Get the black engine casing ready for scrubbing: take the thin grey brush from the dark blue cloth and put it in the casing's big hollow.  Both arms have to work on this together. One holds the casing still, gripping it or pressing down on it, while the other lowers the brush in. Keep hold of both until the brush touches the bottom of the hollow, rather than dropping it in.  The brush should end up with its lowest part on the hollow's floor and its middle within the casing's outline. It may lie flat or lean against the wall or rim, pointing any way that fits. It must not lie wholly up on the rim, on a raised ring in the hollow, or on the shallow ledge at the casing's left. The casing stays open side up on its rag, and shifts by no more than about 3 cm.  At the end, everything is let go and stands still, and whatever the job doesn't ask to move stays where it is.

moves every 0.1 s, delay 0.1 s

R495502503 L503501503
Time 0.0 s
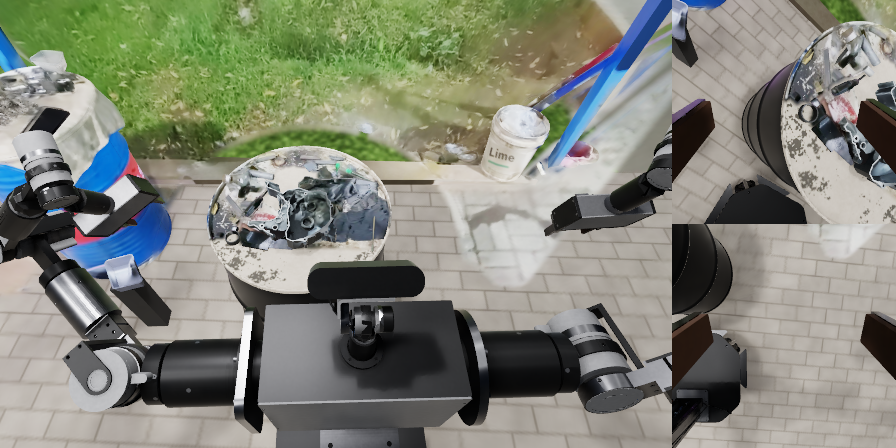C554 R628687377502595531600497505075e699632316 L388688392499583555577466554075e326677364

R489505506 L506503505499499500500
R477511511500501500500 L512507511497497499500
R467516517500502500500 L518509517495496498500
R457520522499502500500 L526513523494496498500
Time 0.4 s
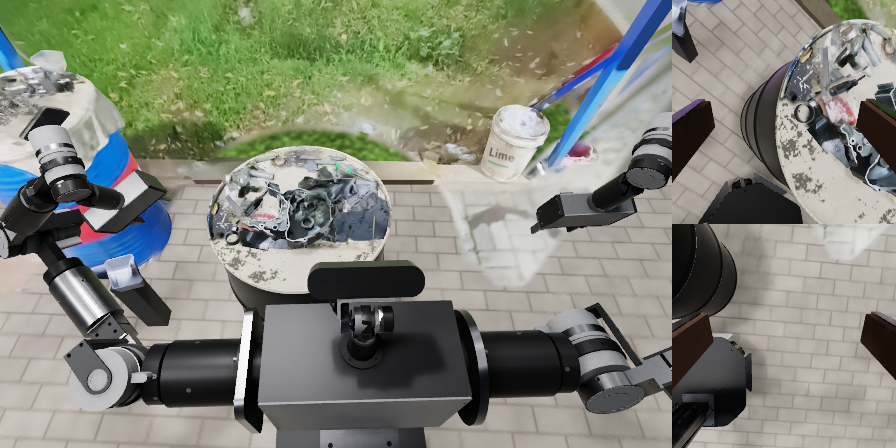C554 R619692382501595532600498503075e691626323 L393690397498586552575467558075e330677368

R452523524499502500500 L531516527493495498500
R451524524500502499500e449470539 L533517529492494498500
R450524525500502499500e445474539 L534518531492494498500
R450525525 L534518531492494498500
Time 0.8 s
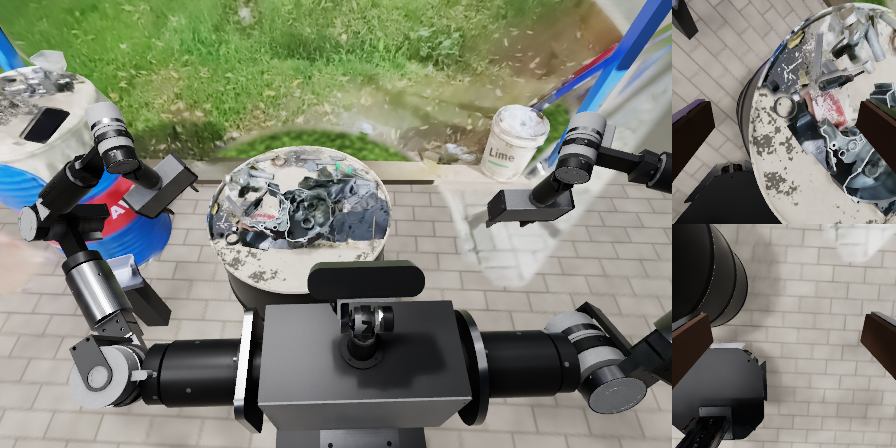C554 R596701393502595532600498500075e671615339 L407697410497591542568471568075e341677378

R450525525499502500500 L534517530492493497500
R449525525499503500500 L534518530491493497500
R450525524500502500500 L534518530491493497500
R450526525500502500500 L534518531491492497500
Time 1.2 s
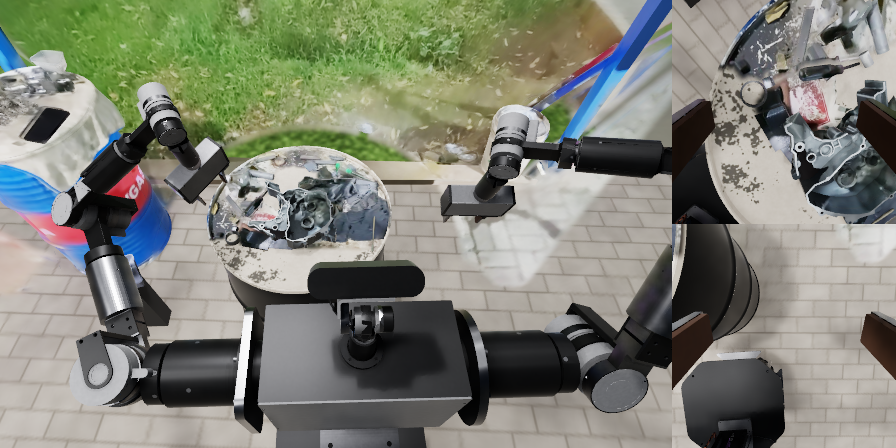C554 R574712404502595531600499496075e647612356 L422705424497596529559478578075e355678387

R450526525499503500500 L534519530491493498500
R451527523499502500489 L534519529493495498492
R451528523500501500489 L534519530495496498492
R450528524500501500486 L533519530495495499492
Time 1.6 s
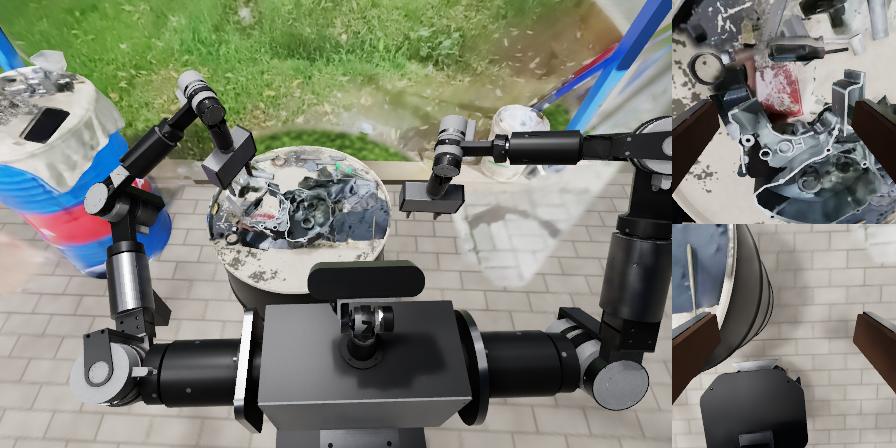C554 R552723415503595531600500493064e624617370 L436713437499598519551485585067e370679394

R451528524500501500490 L531518527494495499494
R457526520500501500489 L526515523495496498494
R464523516499501500492 L521512518496497499500
R475516512500501500495 L514508512497498499500
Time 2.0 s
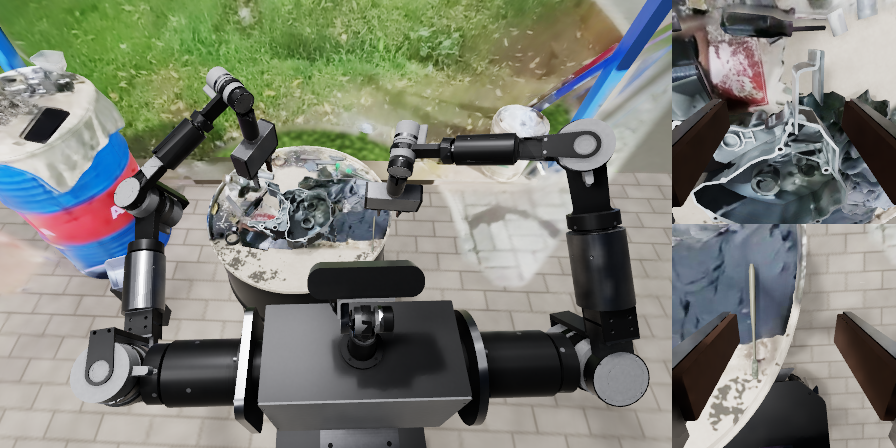C554 R533733425503595531600500490045e606626379 L448720448500599511545490589058e383680397

R485510507 L508505507
R493505503e496510508 L503503503
Re502506506
hold
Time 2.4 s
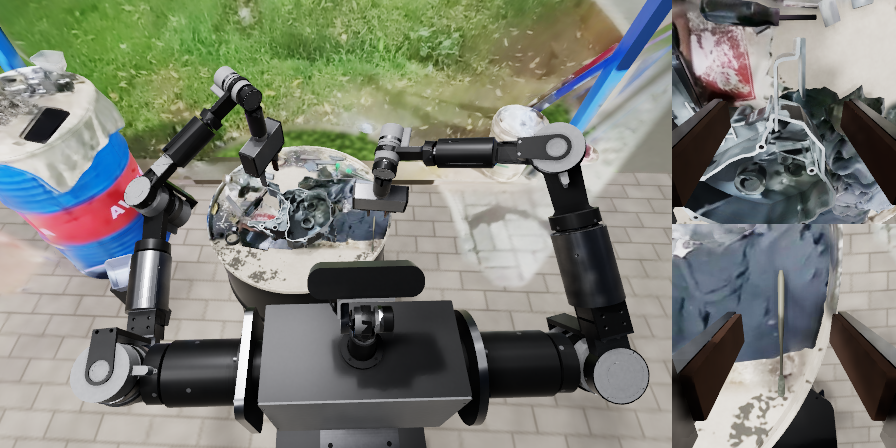C554 R529736426503595531600500490043e600631382 L450721450500599510544491589058e387680398

hold
hold
R500505499497501500494 L500503500
R499510499494501501494 L500507501499500500500
R498521498488500502483 L499515502498499500492
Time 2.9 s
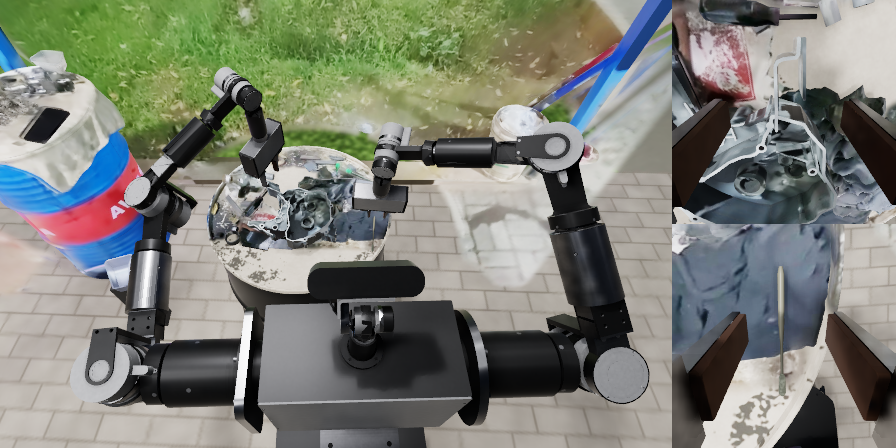C554 R529738426503596527599500489037e601635385 L450722450500600510544491589058e387682398

R497530497483500502485 L499521503498499500492
R497531498489500501495 L499522502499500500494
R499530499496500500500e501527515 L499522502
R500523499e503520511 L499521502
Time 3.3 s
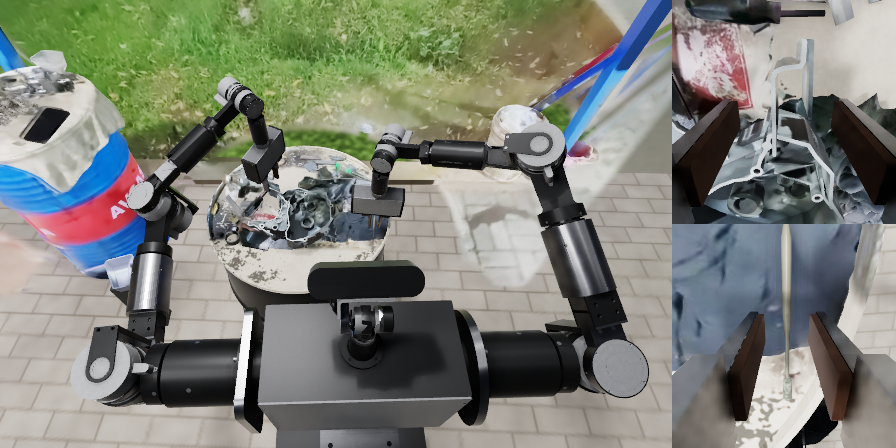C554 R528751425502599511599499489021e602646392 L449731451500600508544493590047e387686398

R499515499 L500518501
R500510500 L500513501
R500509500 L500509501
R500506500 L500505500
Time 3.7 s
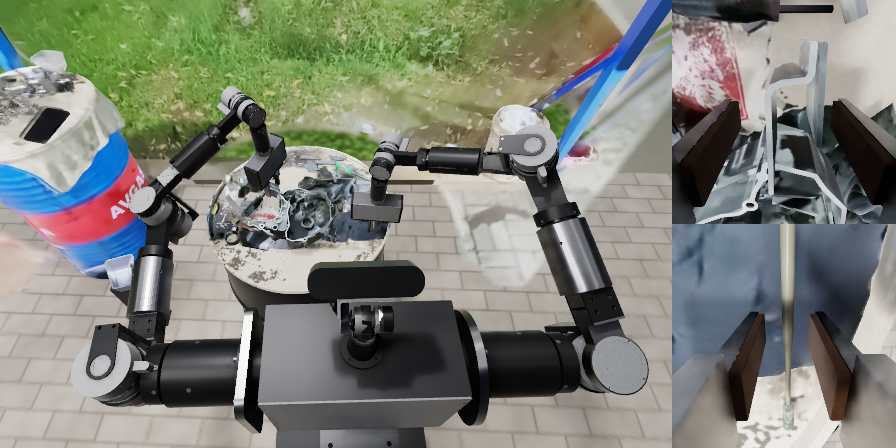C554 R528756425501599510599500489021e602651395 L449737452500600508544493590047e386690399

Re503504502
hold
hold
hold
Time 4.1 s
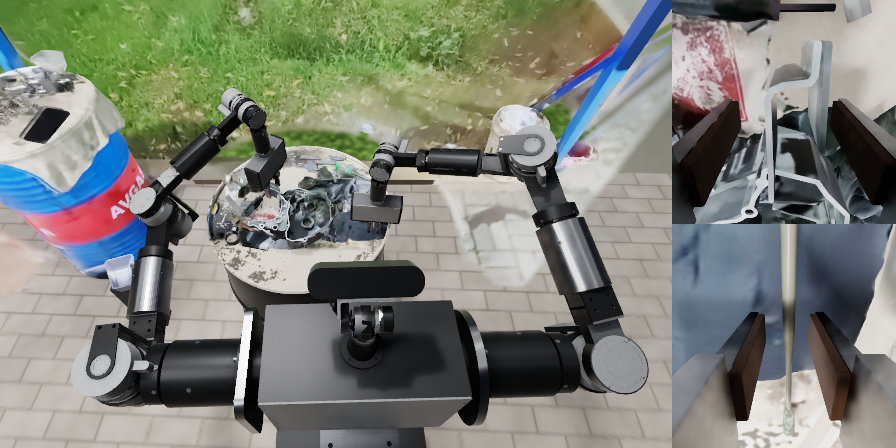C554 R528756425501599510599500489021e602652396 L449738451500600508544493590047e386691399

hold
R500500499500500500479 L500500500499500500460
R500500499500500500479 L500500500499500500460
R501500499 L500500500500500500476
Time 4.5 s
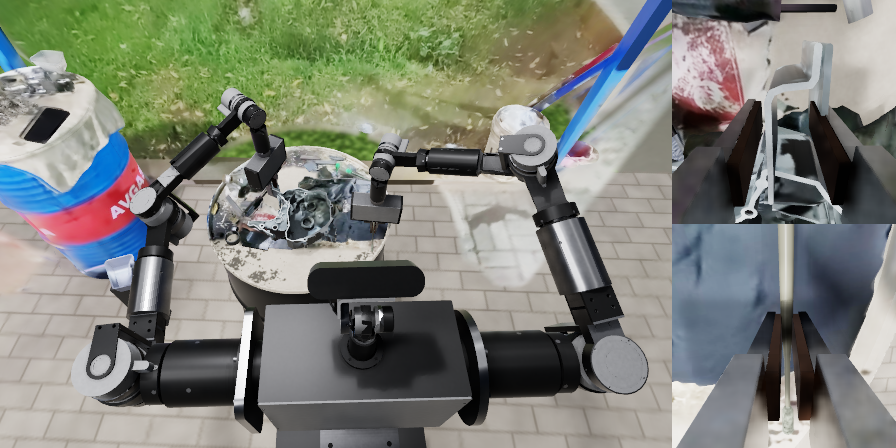C554 R528756425501599510599500489005e602652395 L449738451500600507544494590015e386691399

L500499500500499500486
L500499500500499499486
L500500500500500499486
hold
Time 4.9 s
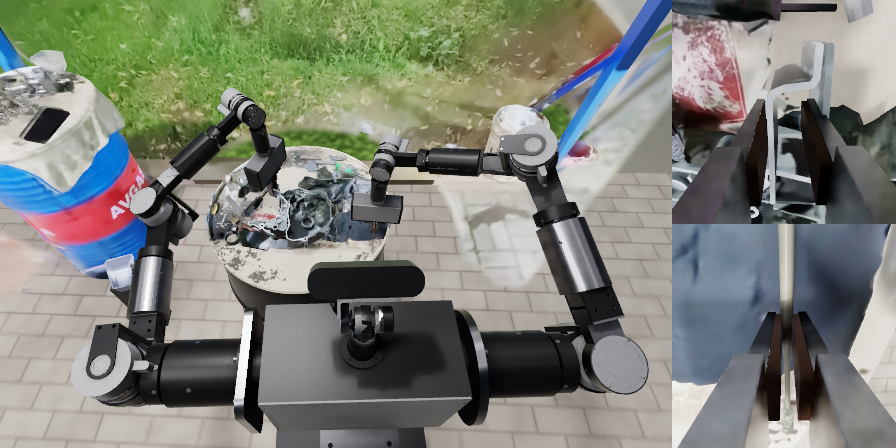C554 R528756425501599510599500489005e602651395 L449738451501600507544493590015e386691399

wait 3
R500494500
R500488500501499501497
R498475501
R497463501501500502497
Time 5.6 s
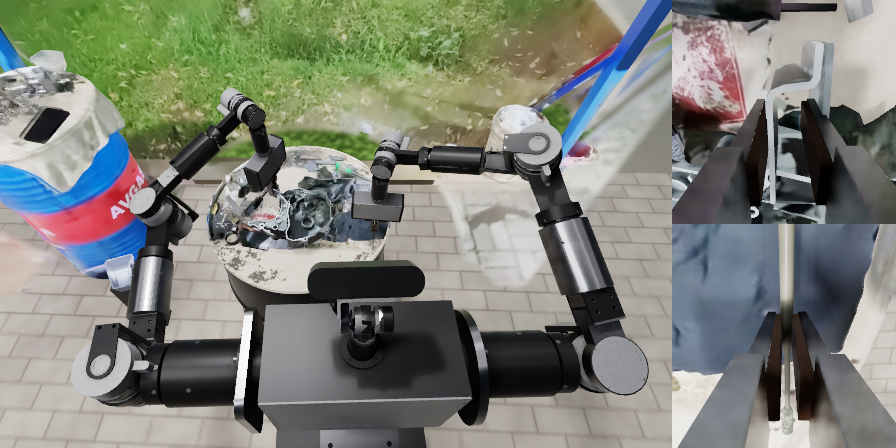C554 R528750425501599511600500490005e603648394 L449738451501600507544493590015e386691399

R485455503502500503497
R475451506503499503497
R460466508506498507497e485496494
R448480510509497511497e484503498
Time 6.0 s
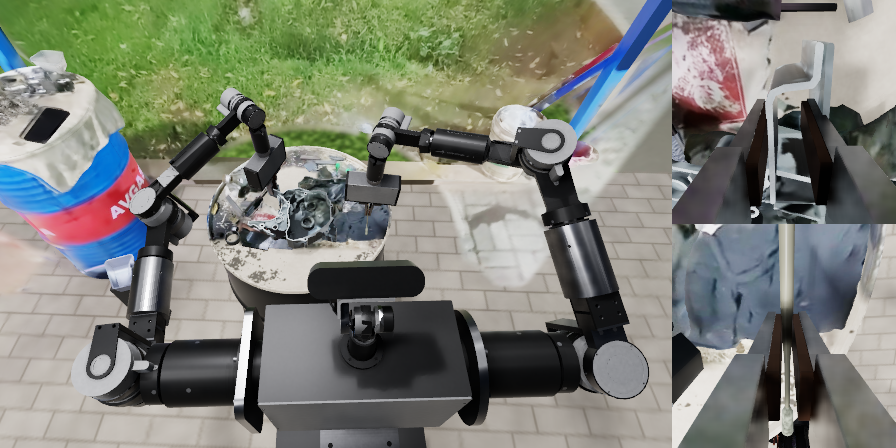C554 R517732428494598517599508492005e599643390 L449738451501600507544493590015e386691399

R444493510508497510497
R444501510506498508497
R450504508505498507497
R459504507505498506497
